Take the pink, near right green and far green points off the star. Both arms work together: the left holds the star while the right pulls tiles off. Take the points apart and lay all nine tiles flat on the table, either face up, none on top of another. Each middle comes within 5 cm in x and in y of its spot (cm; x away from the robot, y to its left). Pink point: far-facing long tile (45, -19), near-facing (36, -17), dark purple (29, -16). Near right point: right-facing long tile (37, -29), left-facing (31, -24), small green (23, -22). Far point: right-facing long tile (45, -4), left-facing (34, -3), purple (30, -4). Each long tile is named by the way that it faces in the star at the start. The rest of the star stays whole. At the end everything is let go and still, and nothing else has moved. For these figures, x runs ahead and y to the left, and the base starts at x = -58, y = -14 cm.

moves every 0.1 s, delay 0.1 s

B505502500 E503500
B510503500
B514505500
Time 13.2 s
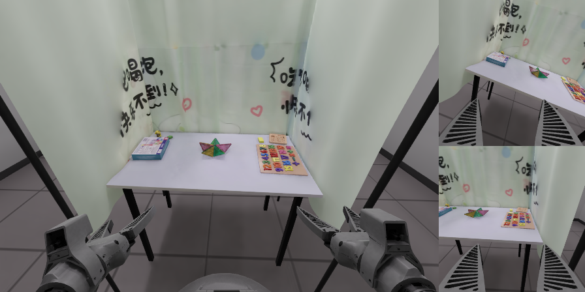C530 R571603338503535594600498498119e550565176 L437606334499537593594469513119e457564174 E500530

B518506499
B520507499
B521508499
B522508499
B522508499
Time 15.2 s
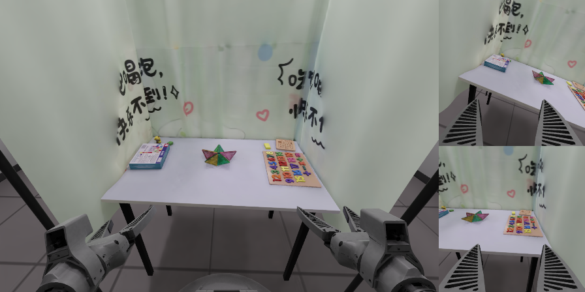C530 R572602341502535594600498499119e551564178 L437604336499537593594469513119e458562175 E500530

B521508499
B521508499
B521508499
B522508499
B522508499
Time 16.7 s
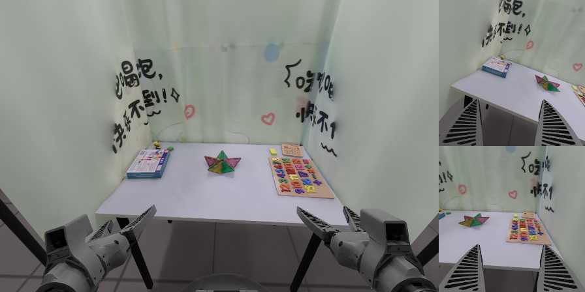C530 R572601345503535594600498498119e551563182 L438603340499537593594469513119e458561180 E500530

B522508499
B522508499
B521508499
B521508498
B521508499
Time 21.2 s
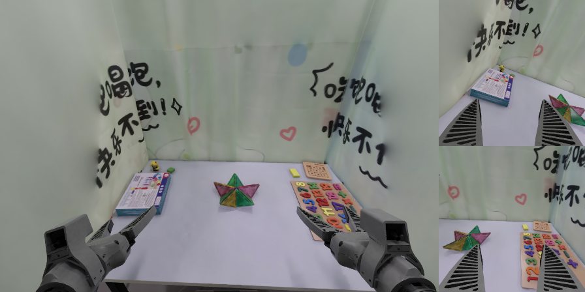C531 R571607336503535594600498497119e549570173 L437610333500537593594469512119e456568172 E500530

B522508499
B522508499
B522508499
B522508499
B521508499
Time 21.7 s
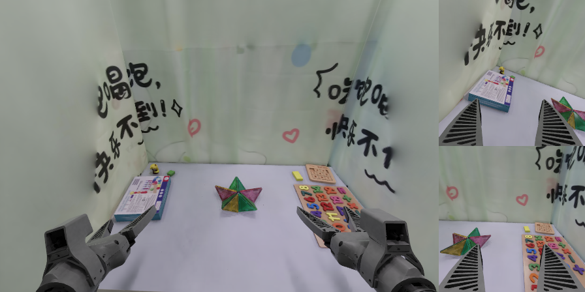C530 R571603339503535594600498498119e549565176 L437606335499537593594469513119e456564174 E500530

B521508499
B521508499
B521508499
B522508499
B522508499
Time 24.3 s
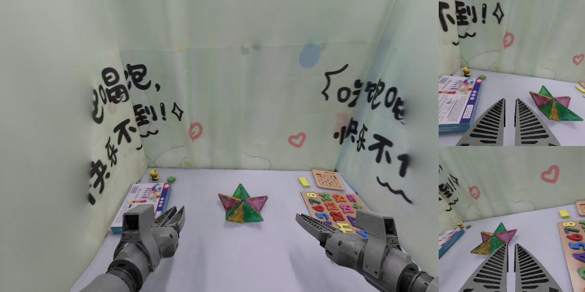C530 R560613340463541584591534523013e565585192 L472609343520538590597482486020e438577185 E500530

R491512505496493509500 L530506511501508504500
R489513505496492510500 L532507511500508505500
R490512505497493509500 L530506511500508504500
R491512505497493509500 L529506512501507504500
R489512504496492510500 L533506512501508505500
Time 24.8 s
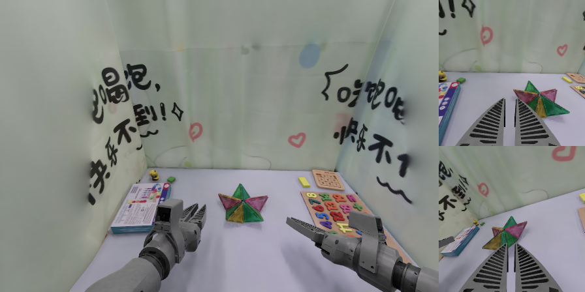C530 R555619342448539576582549531013e573591201 L486611348528538588596488474020e435586196 E500530

R490512504496493509500 L529506511500507505500
R489511505497493509500 L528505512500507505500
R488512505497492510500 L531506513501508505500
R490512505497493509500 L529506513501508504500
R490511505496493509500 L524508512501506503500
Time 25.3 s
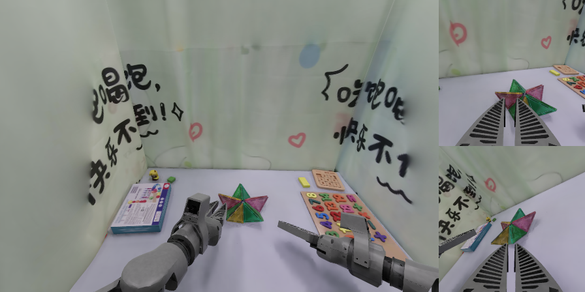C530 R550626343432533565567564537013e581595212 L504614353538541583592495460020e433595212 E500530

R490510505497493509500 L520510511500504503500
R492510505497494507500 L516510510500504503500
R495506505498496505500 L509506508500502502500
R496506504499498503500 L505507506
R495508504 L503509505
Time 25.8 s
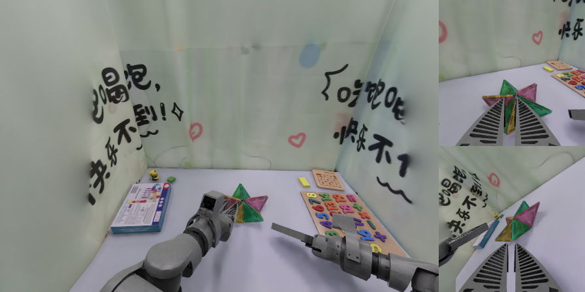C530 R546631345423528558556573539013e585597221 L511618357541542581590498456020e434599221 E500530

R496508504 L502509506
R497507503 L502507505
R498506502 L502505504
R498506502500499501500 L502504503
R497505503 L502504503
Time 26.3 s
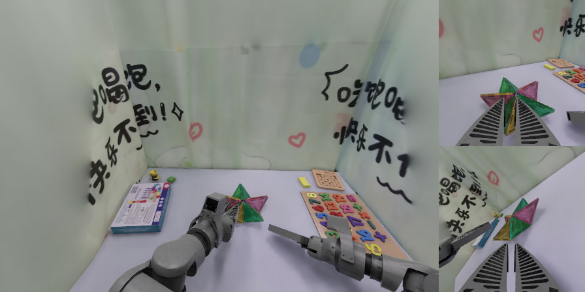C530 R544633346423527557555574539013e584598222 L512621359541542581590498456020e434599222 E500530

R498505503 L502505503
R498505502 L501504503
R499503501 L501502502
hold
hold
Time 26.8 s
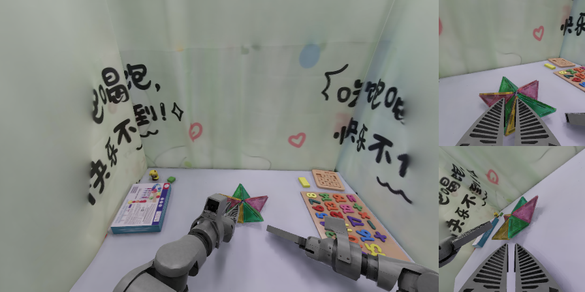C530 R543635346422527557554574540013e584598223 L512623360541542581590498456020e435599222 E500530

hold
L503507504501501500500
L505513506
L504515506
L503509504
L502507502
L501507501
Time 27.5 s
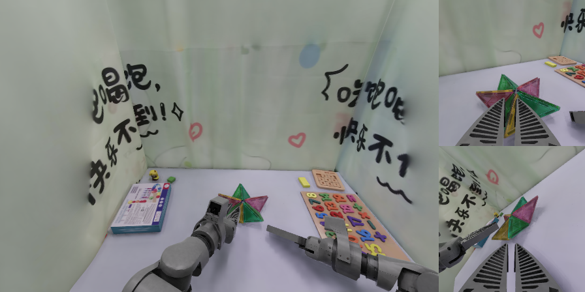C530 R543635346422527557554574540013e584598223 L514628362542541581589499455020e435600224 E500530

L501508500
L500506500
L499506500
L499506499
L500505499
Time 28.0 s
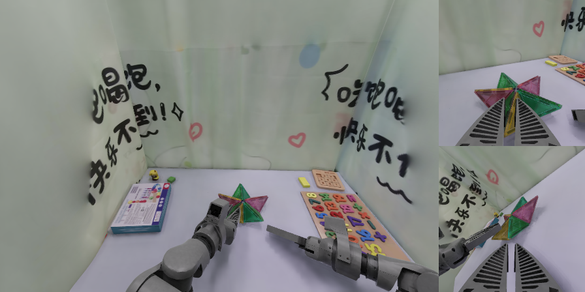C530 R543635346422527557554574540013e584598223 L514630362542541581589499455020e435600224 E500530

L500506499
L499507499
L499506499
L499505498
L499505498
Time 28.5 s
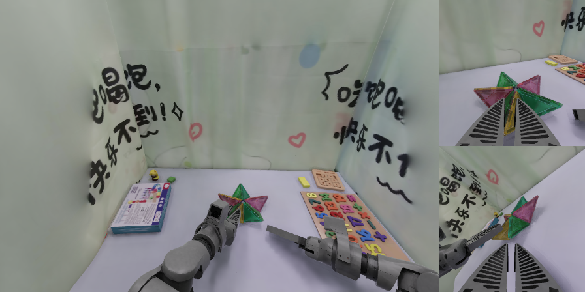C530 R543635346422527557554574540013e584599224 L514631363542540581589498455020e435600223 E500530

L499505498
L499505498
L499505498
L499504498
L499504498
L499504498
L499504499
L499503499
L499503499
L499504499
L499504499
L499503499
L499503499
R493502506 L499504499
R485503512500501501500 L499504499
R484502514 L499503499
R487501513 L499503499
R488502512 L499504499
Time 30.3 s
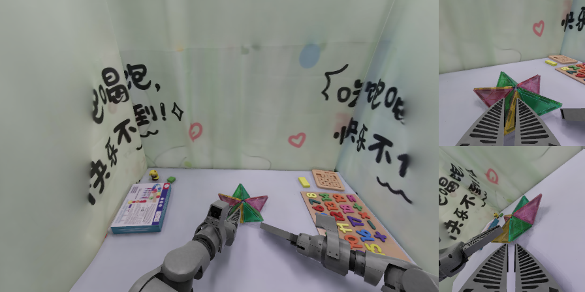C530 R538636350422526557554574539013e581600226 L514631363542540581589498455020e435600223 E500530

R487502511 L499504499
R487502511 L499503499
R487502511 L499503499
R491502507 L499504499
R495502504 L499504499
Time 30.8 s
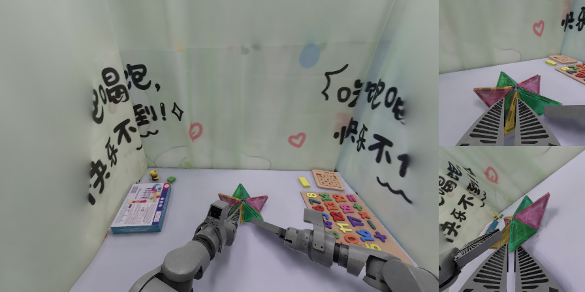C530 R531637356422526558554574540013e578601230 L514631363542540581589498455020e435600223 E500530

R498502501 L499503499
L499503499
R501501500500501499487 L499504499
R501501500500501499487 L499504499
R501501499500500500495 L499503499
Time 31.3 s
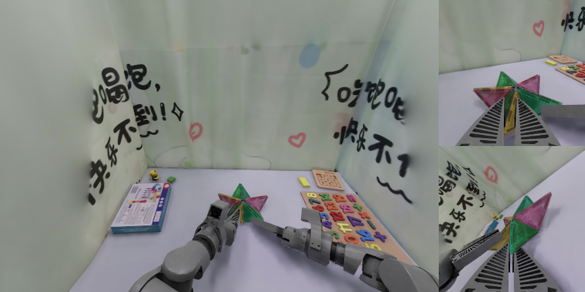C530 R530637356423526558554574539005e577602230 L514631363542540581589498455020e435600223 E500530

R501500499500500500495 L499503499
R501500500500500500495 L499503499
R502500499500499501495 L499503499
R503500499500499502495 L499504499
R504499499500498503495 L499503499
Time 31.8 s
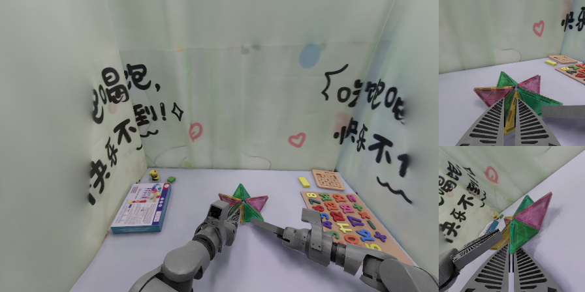C530 R531637356422525557553575540005e578601231 L514631362542540581589498455020e435600223 E500530

R504498500500498504495 L498503499
R505498500500498504495 L498503499
R504498501500498504495 L498503499
R504495500500499503495 L498503499
R505494499 L498503499
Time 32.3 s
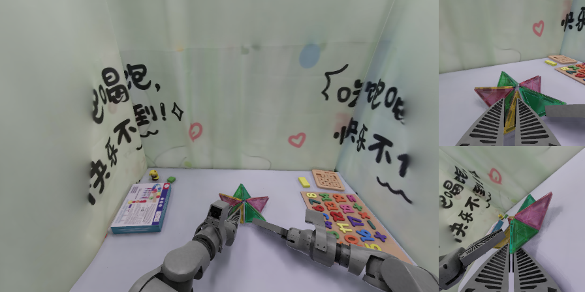C530 R532636355418520554547578542005e580601233 L514631362542540581589498455021e435600223 E500530

R508489497 L498503499
R509485494 L498503499
R506490496 L498503499
R501496498 L498503499
R499498499 L498503499
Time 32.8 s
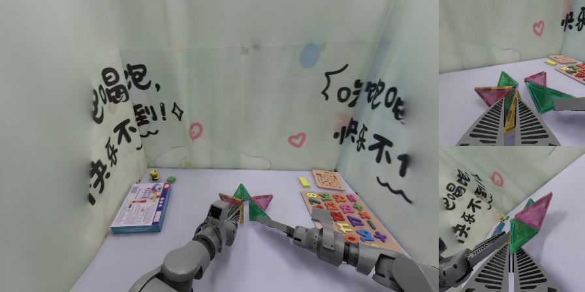C530 R535632353418520554547578541005e582601232 L514631362542540581589498455021e435600223 E500530

R499498500 L498503499
L498503499
R500498500 L498503499
L498503499
L498503499
L498503499
L498503499
L498503499
L498503499
L498503499
R509489504508499495495 L498498499
R518479509516498490495 L498492499
R521476511523498485495 L499487499500500502500
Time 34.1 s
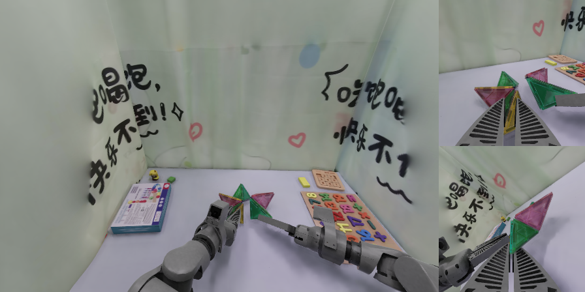C530 R538628355419519555550571550005e584600231 L514631362542542581589498455021e434600224 E500530

R520478510525498482495 L501482500
R518479509528498479495 L502480499503502503500
R517480509530499478495 L502481498504503505500
R515480508531498478495 L503482495504503508500
R514481507530498477495e509495491 L504483493505503509500
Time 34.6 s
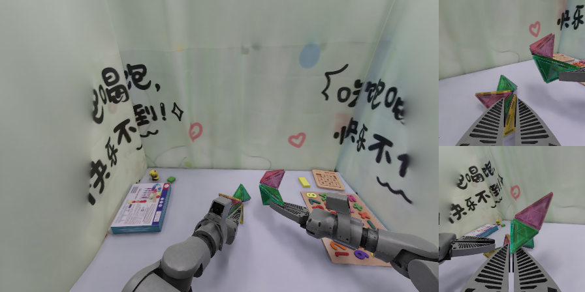C530 R548617360424518562565518574005e588598227 L515625359541543580588506452021e433600226 E500530

R513484506530499476495e509495492 L503482494505504509500
R512488505529499475495 L503483493505504509500
R509489504529498476495 L503482494505504509500
R509488505529499475495 L503483494505503509500
R509488505528500475495 L503482494506503510500
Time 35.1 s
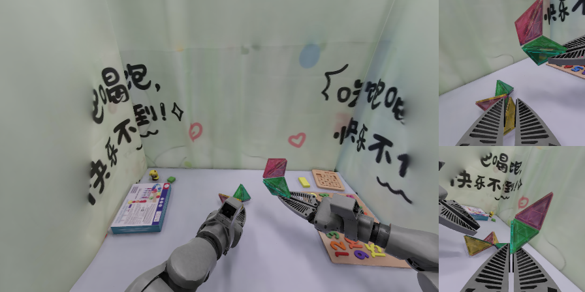C530 R553611362429516569558458570005e590597225 L517620355540544581583521448021e429600231 E500530

R507488505528499475495 L503482494506504510500
R506490503527499475495 L502482495505504509500
R505489504527498474495 L503482495505504509500
R503490503527498474495 L503481494505504509500
R502490503527499474495 L503481494505503509500e503501524
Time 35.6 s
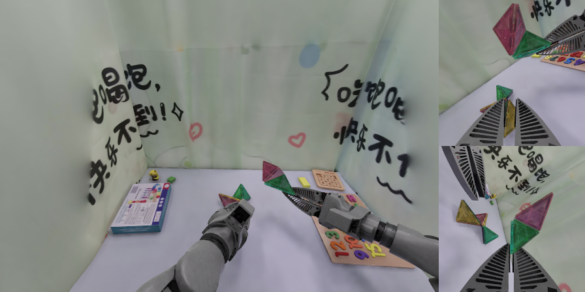C530 R558608364435514575520408534005e587598228 L520613349537545581573540444021e428600242 E500530

R500491502526499474495 L503481495506503509500e506501525
R498489502526499473495 L504482494505504509500
R497489502525499473495e484504500 L503482495505504509500
R496488502525499473495e494499487 L504482495505503508500
R499492500524499471495 L507486492504504508500
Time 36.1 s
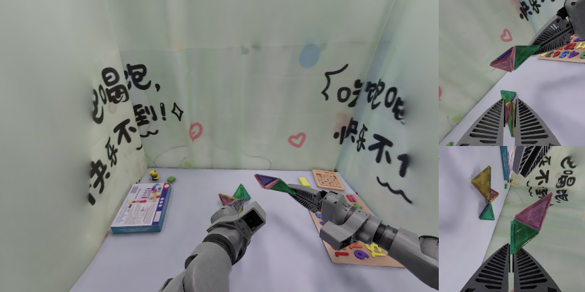C530 R559606366441511580477403496005e579601230 L521607346534544583562555444021e431601250 E500530

R499494499524499469495 L508487491503504508500
R497493499524499468495 L513492501503508509500e511502507
R498494498523500469495 L519498510502512510500e502499514
R498495498522500469495 L519497515503513511500
R498496498522500469495e507487471 L519496516503513511500
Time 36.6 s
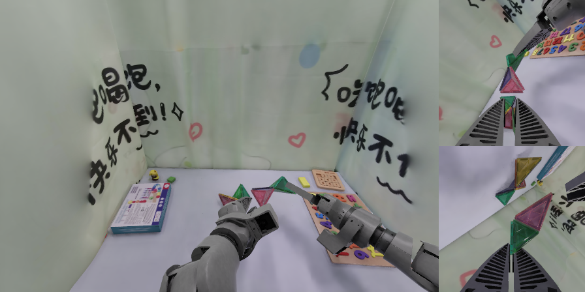C530 R561605367447510584427443461005e579598217 L527605346539548579541567438021e435602254 E500530

R498496498513500482495e507492483 L517496518504513511500e498496519
R498498497504499495495 L516495518504513512500e499496517
R498501499 L514499506501509507500
L506495504502503502500
L502496502
